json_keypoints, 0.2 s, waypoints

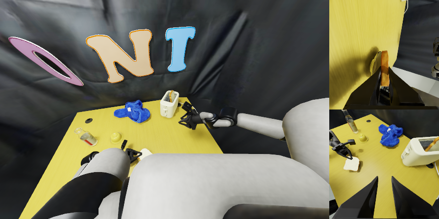R 405 -39 241, 36 68 -64, 89 -46 1, 32. L 269 220 55, 33 -84 -43, 15 -40 90, 15. Base. Camera 62 61 688, 70 0 -72, 1 -100 0
{"right": {"points": [362.0, -120.7, 317.7, 382.0, -27.2, 240.5, 428.5, -51.5, 241.0]}, "left": {"points": [229.2, 320.9, 106.5, 271.2, 212.8, 71.1, 265.9, 226.7, 39.6]}, "base": [0.0, 0.0, 0.000]}

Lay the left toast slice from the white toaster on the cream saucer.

{"right": {"points": [362.2, -120.9, 317.9, 381.6, -27.2, 240.8, 429.0, -51.9, 241.2]}, "left": {"points": [229.3, 320.8, 106.7, 273.7, 205.9, 87.2, 263.5, 232.8, 25.2]}}
